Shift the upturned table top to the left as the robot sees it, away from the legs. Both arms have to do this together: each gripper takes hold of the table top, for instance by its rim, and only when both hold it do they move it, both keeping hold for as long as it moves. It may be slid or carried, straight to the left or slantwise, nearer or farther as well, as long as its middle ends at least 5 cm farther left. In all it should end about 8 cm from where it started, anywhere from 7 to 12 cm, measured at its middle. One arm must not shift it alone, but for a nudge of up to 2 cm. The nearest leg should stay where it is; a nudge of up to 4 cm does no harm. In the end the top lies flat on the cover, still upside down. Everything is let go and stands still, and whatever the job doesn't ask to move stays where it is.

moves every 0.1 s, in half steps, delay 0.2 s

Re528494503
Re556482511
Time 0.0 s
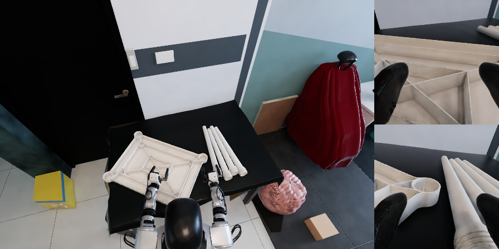C550 R531757381487506599599490514070e538740292 L456753378518509598598498482070e450738289

Re569472521
R490506498498500508500e549474520
R494510496496500508500
R498508496498502506500
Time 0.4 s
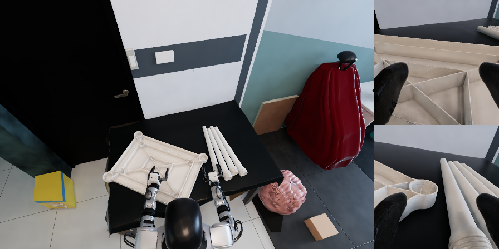C550 R532756381486505599598486514070e545738293 L456753378518509598598498482070e450738289

R514498503
R518494505502506500500
R516496505
R506498502
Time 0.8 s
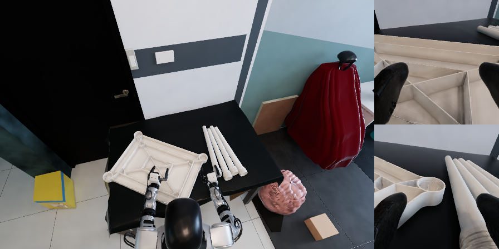C550 R530757380485506599598489515070e547736294 L456753378518509598598498482070e450738289

hold
R496498500490506502500 L473498487494488496500
R490496500480510503500 L443498473486474493500
R486496499482508503500 L449494478488476493500
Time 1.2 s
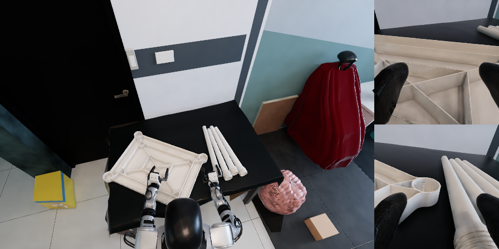C550 R532757381488507599599490512070e548736295 L455753377517510598599498484070e450738287

R484500497480508503493 L447492480488474491493
R486504497476512505493 L437496475484468489493
R482502497472514507492 L427500467480462489492
R482504499472516507495 L427500467480462489495
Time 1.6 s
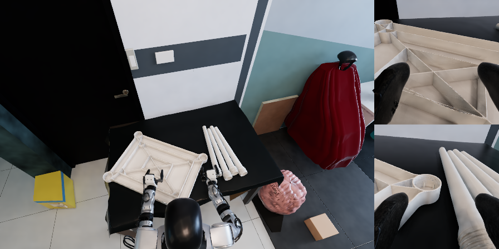C550 R529756381494519598600494507064e549736295 L444753372500518598600493502064e449739282

R484504499472516507494 L431504467481462487494
R486504499470516507500 L431508467479462487500
R486504497470516507494 L435510467479462487494
R486506495470516507500 L438512465479462487500
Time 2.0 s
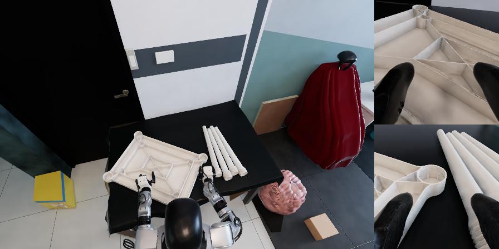C550 R526757381502534594600498499057e547735297 L434753367481529594597489523057e449739279

R486508495470516507494 L441512467479460487494
R486508497472516507500 L445512469478460489500
R488510497472516507495 L449514472478462489494
R490514496470516505500 L451516472478462489500
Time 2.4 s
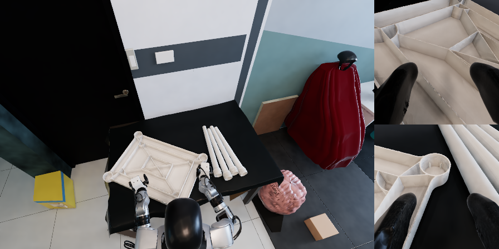C550 R523757380508550586599501490050e542734302 L423755362462542583587486547050e451739280

R488514495470516505494 L457516472478462489494
R488514495470516507495 L461518472477464487500
R494510496480510505500 L475516481482476491500
R494510496480510503500 L481518483484476491500
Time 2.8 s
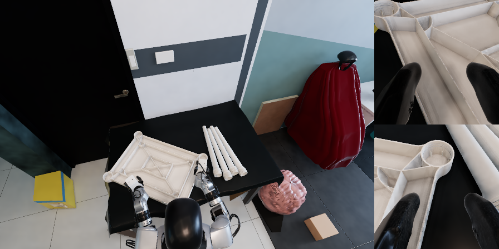C550 R520759380514564576598502479043e536733308 L414756358447553566573488568043e453739286

R490508496480510503500 L483518485484476491500
R488506497482510503500 L485514487484478493500
R490508498482508505500 L485514485484478493500
R490508498482508505500 L489514487484478493500
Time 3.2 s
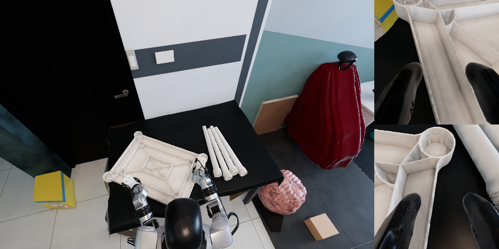C550 R518760380518573566596502472042e531730312 L410758355440561552560491579042e454737292

R486508497480508505500 L490514490484478493500
R484508495478510505500 L490514490482474493500
R482508495476512505500 L490514490480470491500
R486508495482510503500 L494512492484476493500
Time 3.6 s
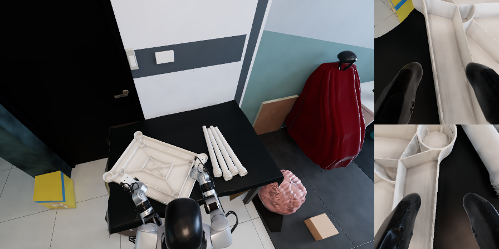C550 R516761379519581555594501465042e527726315 L408760353437569536546496589042e456735298

R492508498490504502500 L496510492490488498500
R496502500 L498504496496496502500
R496496502
R496492504 L502498504
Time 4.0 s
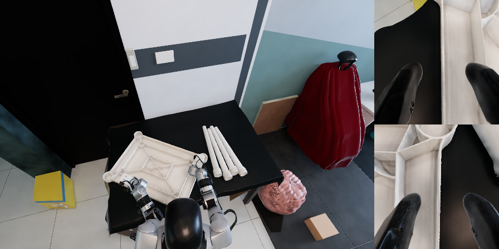C550 R515763378521586547592499461042e525723318 L407761352436573525536500593042e456733302

R494492504 L504498504
R496494504 L504496504
R496496502 L502496504
R498498502 L500496502
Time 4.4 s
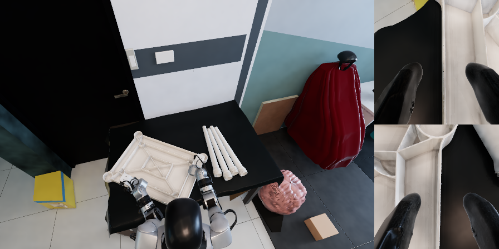C550 R515763378521586547592499461042e525722318 L407762352436573524536500593042e456733302

hold
hold
hold
hold
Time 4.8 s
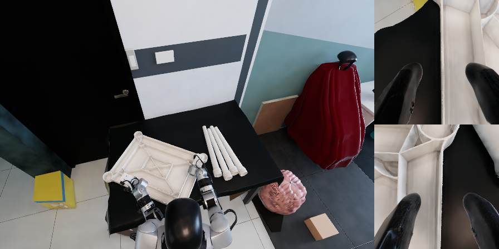C550 R515762379520586547592499462042e525722318 L407761352435572525536500593042e457733302

hold
R500522498498502500500 L500520502
R502538498 L500538502
R504544500 L500546500
R506532500 L498534498
R506530498500502498495 L498526498498500500494
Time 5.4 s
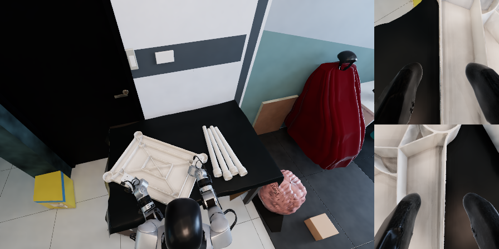C550 R514766379519587546592501461042e525722318 L407765352436572525537500593042e456733301

R504526498502502500495 L496524496498500500494
R504526498 L496524496
R504522498 L496522496
R504522498 L496520496
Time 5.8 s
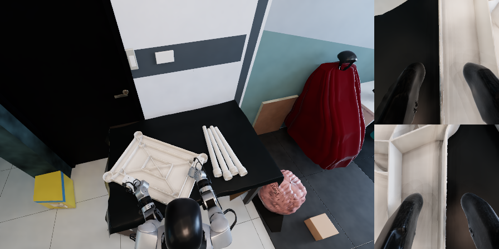C550 R514771379519587547592501461038e524723318 L407769352436573525537501593037e456733301

R504516500 L496518496
R504512500500500496492 L496514494500498500493
R504506502500500496492 L496512494500498500493
R502502500500500498467 L496506496500498500467
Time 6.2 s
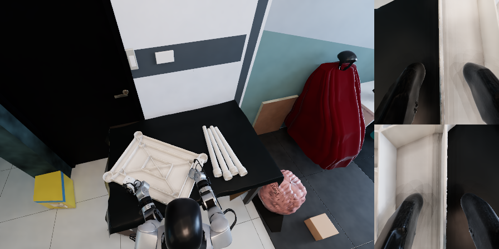C550 R515774378519587546592501460036e524723318 L408772353436573525537501593035e456733301

R502498500500500498470 L496500496498500500469
R502496500500500498485 L496498496498500502485
hold
hold
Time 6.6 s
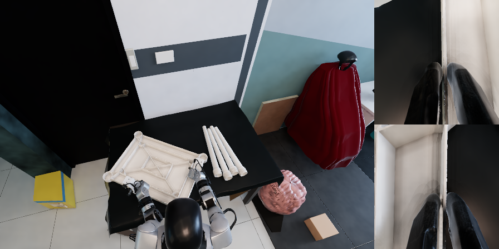C550 R515775378519587546592500461003e524722318 L407773352436573525537501593003e456733301

hold
R498492500 L498492498
R494486498 L496484498
R480482491 L482482493
R468478491 L468482489
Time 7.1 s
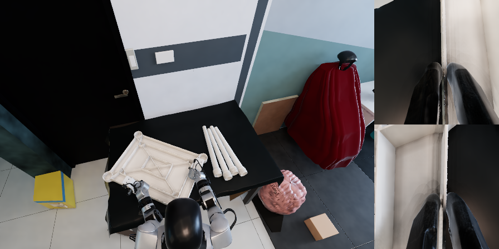C550 R515774378519587546592500461003e523723318 L407772352436573525537501593003e455733300

R453480486 L451486482
R441484483 L439488475
R437488481 L435492475
R437488483506500500498 L435496475
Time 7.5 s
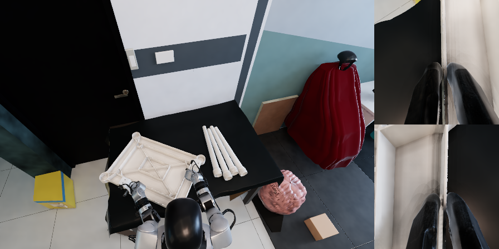C550 R508773374520588544592498460003e520724316 L400770349436573524538503593003e451733299

R445492485508500498498 L441502477
R451498488506500498498 L449506480
R464502494506500498498 L463508486
R476502497 L472510489
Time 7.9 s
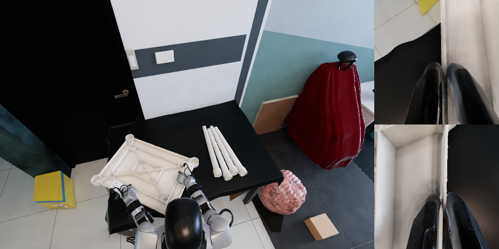C550 R499773370520588544592499460003e515725313 L391770345435572524538503593003e446733297

R488500501 L484510493
R492502504 L490508494
R494500504 L492506494
R496500502 L492502494
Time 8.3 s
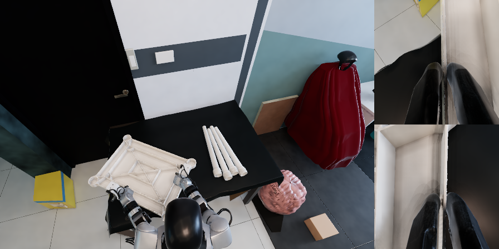C550 R495774369520587545592499460003e513724313 L387772344436572525538502593003e443732297

R496500502502500500526 L494502494500496498526
R496500502502500500526 L494500494500496498526
R498500500502500500517 L492500496502496500517
L494502494
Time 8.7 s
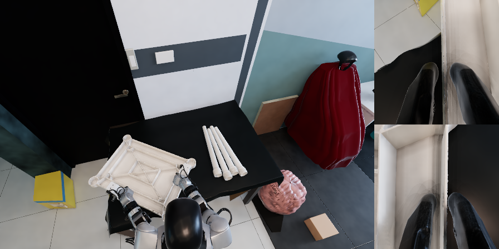C550 R495774369521586546591500460018e512724313 L387772344436572525538502593018e443732297

L496502496
L496502496
hold
R500472500500500500518 L498470498500500500518
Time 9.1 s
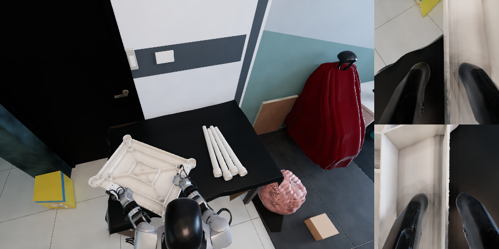C550 R495774369520586546591500460028e512724313 L387772343435572524537501593027e443732297

R500442498498500500518 L500440500500500500518
R508420504498498502534 L490418496500502498533
R520414509498500502526 L480412493500502498526
R514442507500498502513 L486442493500502498513
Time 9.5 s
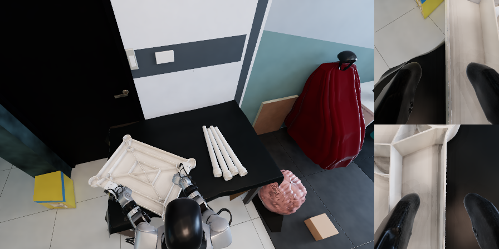C550 R495766369522586547592499460057e513724313 L385764343435572524536502593056e442731297

R506474502 L500478498
R498496498 L506498500
L504500502
L504500504
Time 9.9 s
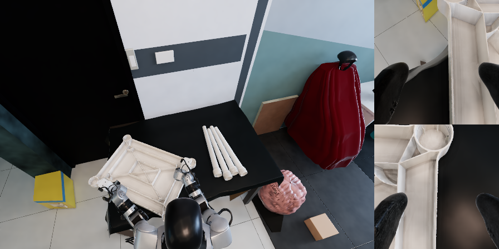C550 R497758371522585548592499461069e514724314 L383756341435572524536502593069e440730298

L504500502
hold
hold
hold
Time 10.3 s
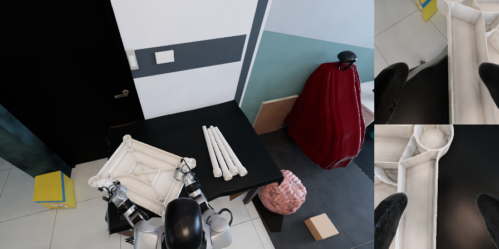C550 R497759371521585548592499461069e514724314 L383756342435572524537502593069e440730298

hold
hold
hold
hold
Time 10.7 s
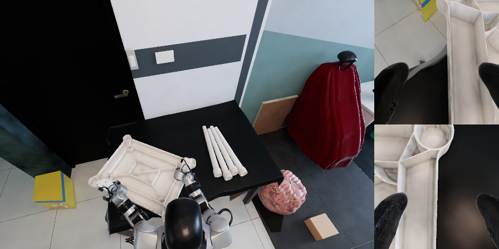C550 R497759371521586547592499461069e514724314 L384756342435572525537501593069e440730298

hold
hold
hold
hold
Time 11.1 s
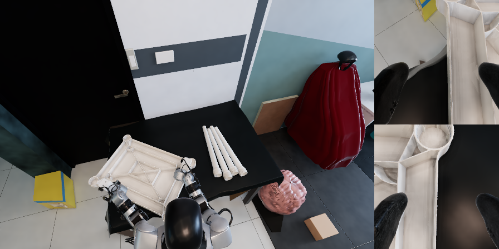C550 R497759371521586547592499461069e514724314 L384756342435572525537501593069e440730298

hold
hold
hold
hold
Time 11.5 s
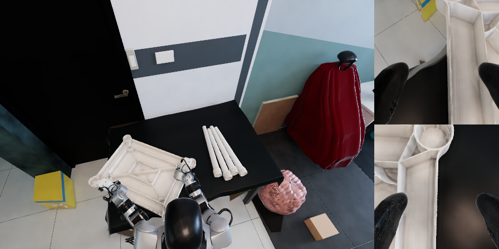C550 R497759371521586547592499461069e514724314 L384756342435572525537501593069e440730298

done
